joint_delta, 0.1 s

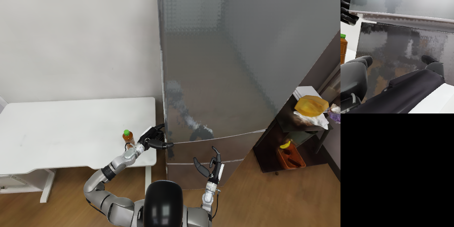R joints 15 -16 -9 8 6 -36 -11, 332 -210 196, 78 56 29, 50 -83 24, 101, tips -2 50 197, 2 171 199, -6 101 122, -28 105 122, -47 110 119. L joints -35 57 -30 -22 -78 16 15, 362 -11 336, 12 -98 17, 99 12 -6, 101, tips 19 48 197, 23 168 201, 23 99 124, 44 101 121, 65 103 122. Camera -104 -36 1087, 62 3 -78, 6 -100 1

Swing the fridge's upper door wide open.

R512506513477501493507501i500500500 L491503505504510497501500
